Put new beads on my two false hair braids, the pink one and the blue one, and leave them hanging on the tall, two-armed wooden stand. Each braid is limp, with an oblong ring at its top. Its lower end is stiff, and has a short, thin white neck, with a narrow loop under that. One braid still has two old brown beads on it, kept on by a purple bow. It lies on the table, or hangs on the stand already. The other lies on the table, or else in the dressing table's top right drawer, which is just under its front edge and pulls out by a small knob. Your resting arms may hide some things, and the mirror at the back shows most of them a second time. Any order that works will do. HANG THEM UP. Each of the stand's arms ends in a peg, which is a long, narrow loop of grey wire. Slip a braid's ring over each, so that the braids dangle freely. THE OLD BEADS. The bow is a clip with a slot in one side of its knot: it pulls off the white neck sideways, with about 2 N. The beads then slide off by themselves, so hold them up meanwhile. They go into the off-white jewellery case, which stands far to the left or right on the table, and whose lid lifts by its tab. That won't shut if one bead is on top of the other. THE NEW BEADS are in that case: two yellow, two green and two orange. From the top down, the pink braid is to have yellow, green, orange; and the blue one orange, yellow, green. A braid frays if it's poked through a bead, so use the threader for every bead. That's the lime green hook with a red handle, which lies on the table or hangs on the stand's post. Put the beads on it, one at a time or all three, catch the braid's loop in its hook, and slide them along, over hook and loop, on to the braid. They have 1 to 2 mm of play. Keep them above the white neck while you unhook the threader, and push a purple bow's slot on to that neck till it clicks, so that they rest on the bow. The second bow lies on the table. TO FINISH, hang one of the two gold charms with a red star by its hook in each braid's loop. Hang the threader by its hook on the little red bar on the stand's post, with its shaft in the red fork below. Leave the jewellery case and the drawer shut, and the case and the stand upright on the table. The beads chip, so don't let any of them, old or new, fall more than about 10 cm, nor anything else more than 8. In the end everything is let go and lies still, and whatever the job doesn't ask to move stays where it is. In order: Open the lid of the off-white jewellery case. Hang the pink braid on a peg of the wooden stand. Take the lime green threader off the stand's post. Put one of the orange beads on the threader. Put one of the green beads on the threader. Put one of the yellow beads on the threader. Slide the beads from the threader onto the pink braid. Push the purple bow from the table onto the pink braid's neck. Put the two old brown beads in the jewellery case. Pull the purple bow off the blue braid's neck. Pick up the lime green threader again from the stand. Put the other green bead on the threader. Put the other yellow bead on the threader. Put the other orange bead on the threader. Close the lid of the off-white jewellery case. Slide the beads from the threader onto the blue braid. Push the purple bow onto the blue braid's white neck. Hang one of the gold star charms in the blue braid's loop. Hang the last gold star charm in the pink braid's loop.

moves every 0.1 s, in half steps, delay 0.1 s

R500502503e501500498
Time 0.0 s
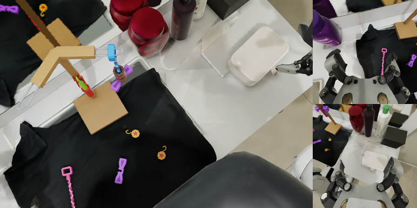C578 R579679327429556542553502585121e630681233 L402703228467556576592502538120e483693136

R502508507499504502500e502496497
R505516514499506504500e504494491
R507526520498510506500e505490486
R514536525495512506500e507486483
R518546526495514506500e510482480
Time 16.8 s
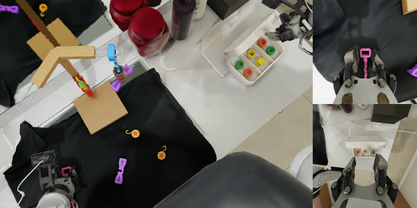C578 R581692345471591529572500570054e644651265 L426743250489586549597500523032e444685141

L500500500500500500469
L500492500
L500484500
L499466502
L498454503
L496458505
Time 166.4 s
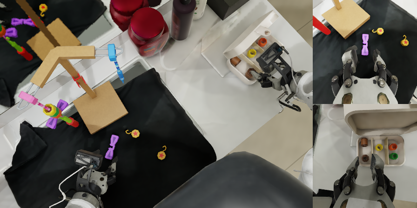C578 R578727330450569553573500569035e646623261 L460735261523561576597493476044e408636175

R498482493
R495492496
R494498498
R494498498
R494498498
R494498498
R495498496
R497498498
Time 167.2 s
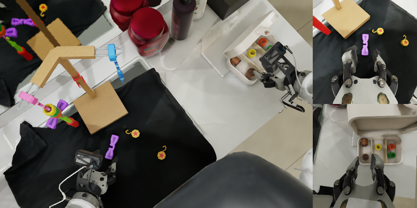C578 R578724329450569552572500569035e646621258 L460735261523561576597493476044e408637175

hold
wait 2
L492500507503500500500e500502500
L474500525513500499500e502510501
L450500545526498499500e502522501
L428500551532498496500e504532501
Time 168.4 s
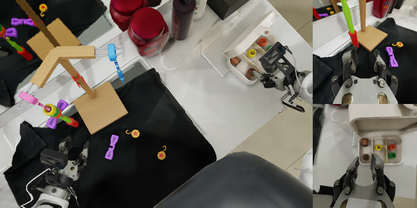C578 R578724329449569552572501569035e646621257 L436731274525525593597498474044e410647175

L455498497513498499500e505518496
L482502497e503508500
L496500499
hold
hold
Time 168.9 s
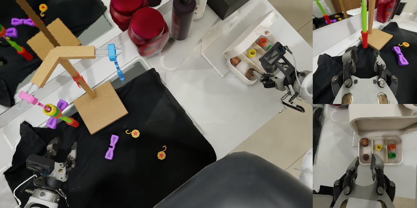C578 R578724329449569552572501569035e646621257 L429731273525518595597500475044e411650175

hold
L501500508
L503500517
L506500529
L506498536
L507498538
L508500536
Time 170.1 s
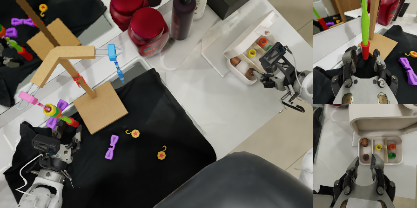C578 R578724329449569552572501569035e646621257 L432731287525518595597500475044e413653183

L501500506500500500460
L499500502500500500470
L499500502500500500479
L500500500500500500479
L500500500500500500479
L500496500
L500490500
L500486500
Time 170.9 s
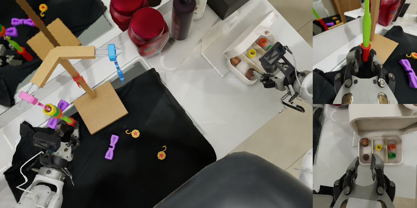C578 R578724329449569552572501569035e646621257 L432731288525518595597500475022e413653184

L499484502
L496488495
L493494485
L490498480
L490498480
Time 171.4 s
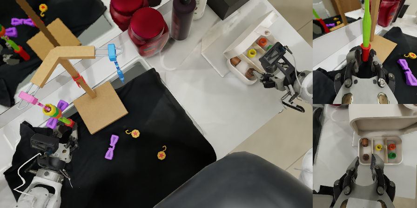C578 R578724329449569552572501569035e646621257 L431729287525518595597500475022e412651182

L493496482
L495496486
L495498489
L495498489
L495498489
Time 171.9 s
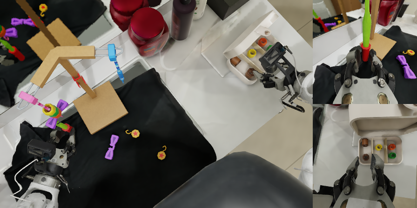C578 R578724329449569552572501569035e646621257 L430729283525518595597500475022e411650180

L495498489
L496496492
L498496496
hold
hold
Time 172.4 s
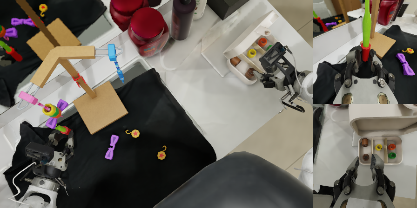C578 R578724329449569552572501569035e646621257 L429728281525518595597500475022e412651180

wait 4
L541498515501508498490e503508512
L643488548506532495490e515528541
L756466577513556489490e531550572
L810440574518564489490e546562586
L784426550520554490490e550558577
L690438525514534491490e538540550
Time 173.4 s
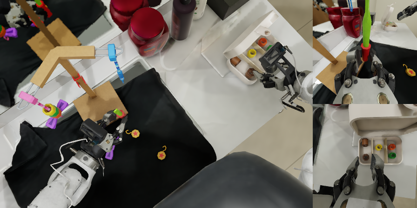C578 R578724329449569552572501569035e646621257 L479721294560508580580501440022e417658191

L577470510506514495490e517518520
L512494504
hold
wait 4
L511508508e507508508
L539524528498498503490e525524526
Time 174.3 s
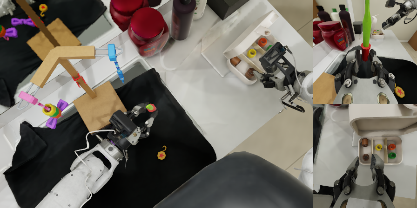C578 R578724329449569552572501569035e646621257 L496715296568502573573501432022e423664198

L577540551494498508490e552540548
L609546568491496508490e575552560
L627544574491494506490e595556563
L635536569488492503490e606554558
L625528560487490501490e604544547
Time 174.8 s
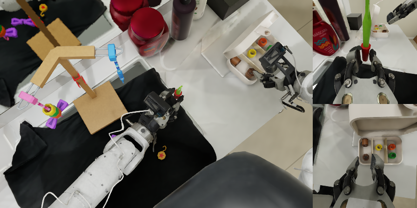C578 R578724329449569552572501569035e646621257 L519726311564513575576502435022e438673209

L603514546488492499490e588530535
L564508527491494498490e557516520
L526500512e524506508
L503502502
hold
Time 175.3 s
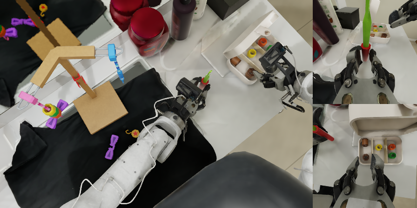C578 R578724329449569552572501569035e646621258 L537729319561518578579497439022e454679216

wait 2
R502500501503500500500e500500500
R505500504505498496500e499498502
R512502507507494490500e498494503
R521498513511490485500e496488505
R529498519513486482500e495484506
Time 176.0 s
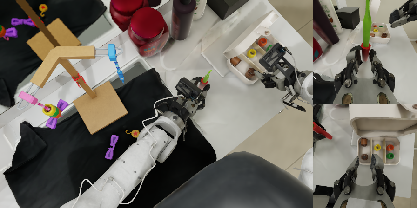C578 R579724329450569553570495572035e646620258 L537729319560518578579497439022e454679216

R533496522517484477500e494482508
R537494524519480474500e493480510
R538492526520476473500e491476513
R540490530523474469500e489474515
R541490532523470465500e487474518
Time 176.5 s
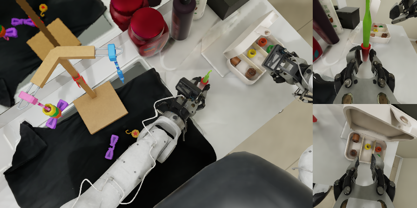C578 R587722335455570556551469580035e644615260 L537729319560518578579497439022e454679216

R538488533524466463500e486472519
R535484533526462462500e485472521
R530484530524458461500e481472523
R526484532524456461500e479472525
R522486531524452461500e479474529
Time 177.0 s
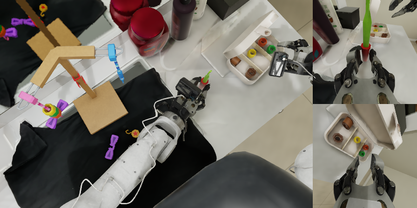C578 R595719343460572557506440580035e640608266 L537729319560518578579497439022e454679216

R517488527521450461500e476474529
R512492524520448460500e475476531
R506494522518444459500e474478533
R501498518517444460500e472480534
R501500516516442462500e471482536
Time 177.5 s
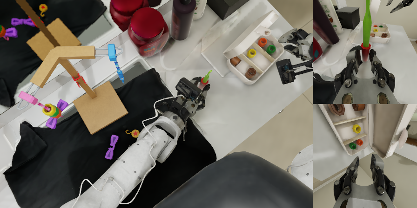C578 R597716349460576551448435556035e634602273 L537729319560518578579497439022e454679216

R499506512513442462500e470486537
R498510509510442463500e470490537
R496514505508442466500e470492537
R496516505508442466500e470496535
R499520502505444466500e470498535
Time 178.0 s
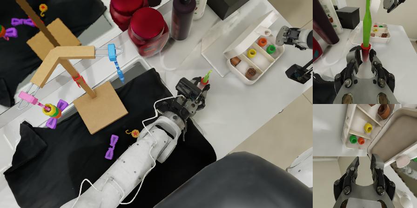C578 R596718351463584539411456510035e626599282 L537729319560518578579497439021e454679216

R497520500503446470500e471500533
R500522500503448470500e472502531
R503522500501452471500e473504530
R502522497501454476500e474506528
R503522500499458477500e477508525
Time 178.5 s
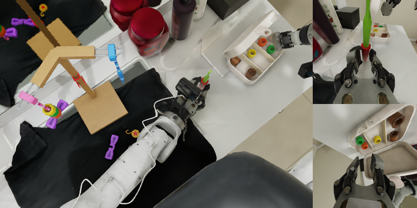C578 R596724351472592526408482465035e620599290 L537729319560518578579497439021e454679216

R506522499498462479500e479508525
R504518501499466482500e482508521
R506516499499470484500e484506518
R504514501499476487500e487506515
R504512501500482490500e489506512
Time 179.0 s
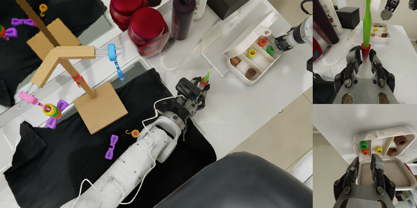C578 R597728351481596518422496437035e615601295 L537729319560518578579497439021e454679216

R503508500499486492500e492504507
R503504500499492494500e496502505
Re499500502
hold
hold
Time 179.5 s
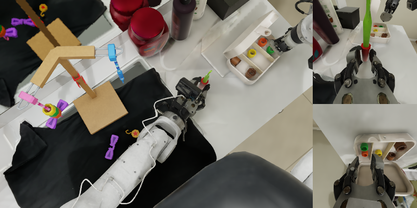C578 R597730351484597516427499431035e614602297 L537729319560518578579497439021e454679216

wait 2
R500508503
R501516506
R500520503500498500500
R500520500
R497518500e484508515
R497516500e480506517
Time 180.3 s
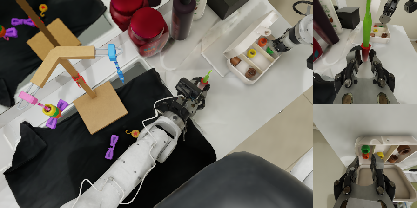C578 R597733352484597517428500430035e614605298 L537729319560518578579497439021e454679216

R501514498
R500512500
R499512502
R500512500
R500510500e485504511
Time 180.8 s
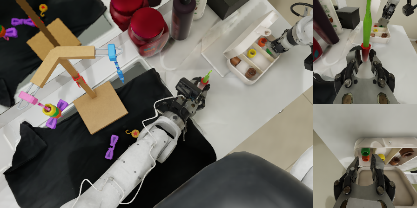C578 R597736352484597516428500430035e611606300 L537729319560518578579497439021e454679216

R498510499e481502513
R500508500
R500508500
R497508500
R498510496
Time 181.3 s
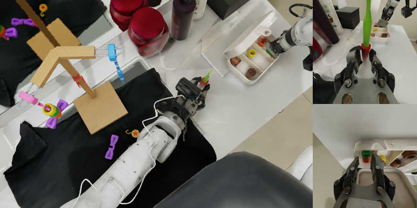C578 R597738353485597516428500430035e609607302 L537729319560518578579497439021e454679216

R498510499e487506511
R500510500e485506511
R500510500
R500508500
R498506499499500502466
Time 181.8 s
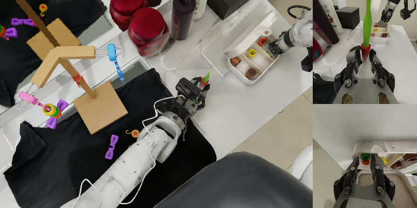C578 R597740353485597516429500430034e607609304 L537729319560518578579497439021e454679216

R500504497499500502466
R500502497499500502475
R500502497500500500475
R501502498500500500475
R500500500
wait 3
R501490498
R501480498
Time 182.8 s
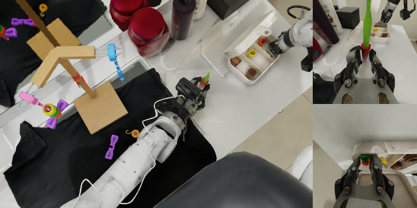C578 R597740353484597516429500430027e607609304 L537729319560518578579497439021e454679216

R500472497
R500468497
R500468497
R501468498
R501480498
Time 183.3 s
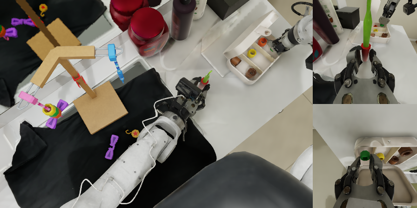C578 R597734352484597516429500430027e606604302 L537729319560518578579497439021e454679216

R501480498e485482497
R500478497e484478495
R501484498
R498494499
R498498499
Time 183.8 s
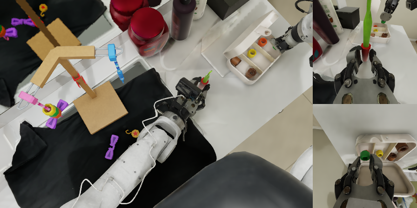C578 R598730352485598516429500430027e604600301 L537729319560518578579497439021e454679216

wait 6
R495490494
R491482486
R491482488
R494482488500498500490
R492480487
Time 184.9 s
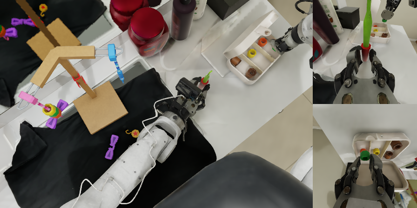C578 R596727349484597516429499430027e603596299 L537729319560518578579497439021e454679216

R490478483
R489478482501498498490
R491482486
R488482486500498500490
R487482488
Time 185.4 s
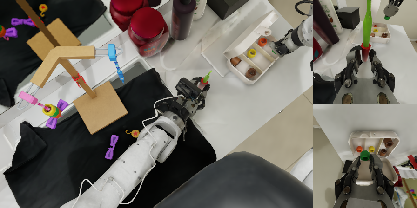C578 R593722345484598515430500429027e601591296 L537729319560518578579497439021e454679216

R482482487500498500490
R483482485
R487484488500498500490
R487484488501496498490
R482484487
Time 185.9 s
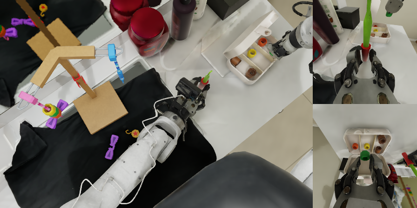C578 R589717342483597515431500427027e599586293 L537729319560518578579497439021e454679216

R479484487
R478482489500498500490
R481484489
R481486489500496500490
R479486487
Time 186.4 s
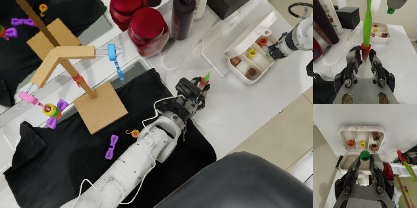C578 R585713338483597515432500426027e597582289 L537729319560518578579497439021e454679216

R477484488
R475484489500498500490
R480486490
R480486490502496501490
R478484489
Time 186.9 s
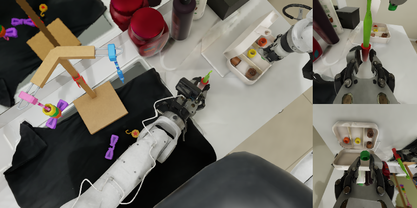C578 R579710335483597514434499425027e594579286 L537729319560518578579497439021e454679216

R477484491
R478484489501498498490
R480486490
R478486489500496500490
R478486489
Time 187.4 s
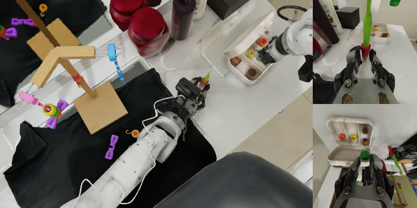C578 R574706332483597515435500424027e592576283 L537729319560518578579497439021e454679216

R475486489
R475486489500496500490
R480486490
R478486489
R477486488501498498490
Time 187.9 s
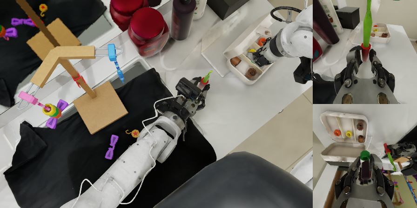C578 R569703329482597514437499423027e591574279 L537729319560518578579497439021e454679216

R475486489
R475486489500496500490
R480486490
R478486489
R475486489500496500490
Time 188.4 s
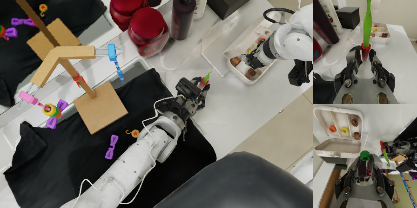C578 R563699327482597514438500422027e589571276 L537729319560518578579497439021e454679216

R475486489
R475486489
R479488492501496498490
R479488492
R477488491
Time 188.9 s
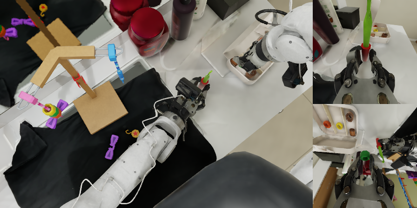C578 R557696324482597513440500420027e587569273 L537729319560518578579497439021e454679216

R475488489500498500490
R475488489
R477488491500496500490
R476488492
R474490491
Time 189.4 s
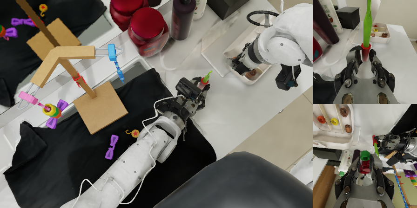C578 R551693321481597513441499419027e585568270 L537729319560518578579497439021e454679216

R474490491501496498490
R476490492
R478490493
R485494497
R487498498500498500490
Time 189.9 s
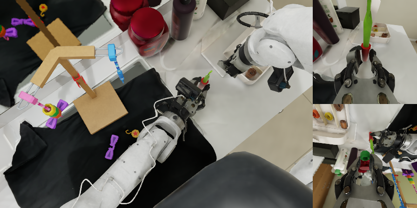C578 R546691319481597513443500418027e583567268 L537729319560518578579497439021e454679216

R484498498
R483498500500498500490
R484498501
R486500502
R486500502501498498490
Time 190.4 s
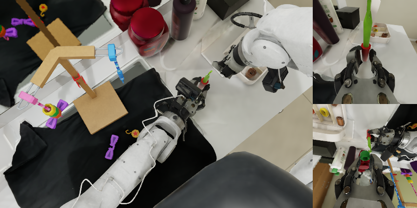C578 R542690319481597512443499418027e582567268 L537729319560518578579497439021e454679216

R487500501
R490500500
R490500500
R492500501
R494500501
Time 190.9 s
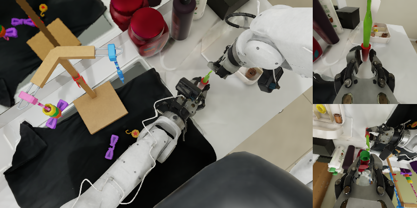C578 R539690318481597513444500417027e581567268 L537729319560518578579497439021e454679216

R494500501500498500490
R493502502
R490502503
R492502501
R492500501
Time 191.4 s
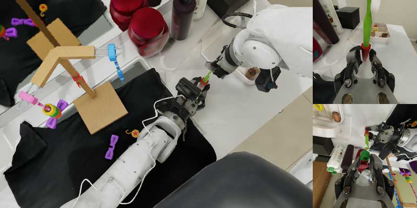C578 R537690318480597512445499417027e580567269 L537729319560518578579497439021e454679216

R492500501
R490502503
R492502501500498497490
R492502501
R496500502
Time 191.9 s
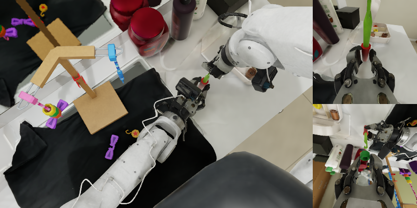C578 R535690318481597512445500416027e579567269 L537729319560518578579497439021e454679216

hold
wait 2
R499510502
R499520502502500497490
R498528499
R501532496
